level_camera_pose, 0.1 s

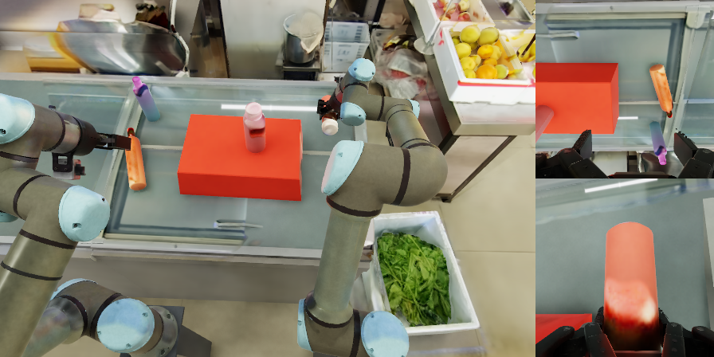R 234 941 864, -16 95 26, 98 19 -9, 54. L -387 617 480, 4 86 51, -100 1 7, 87. Camera 1056, 0 85 53, 100 0 0
R559735466484595526598519491054 L403654370504586551400501507087

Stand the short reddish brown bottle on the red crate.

R551722460475594521594529481014
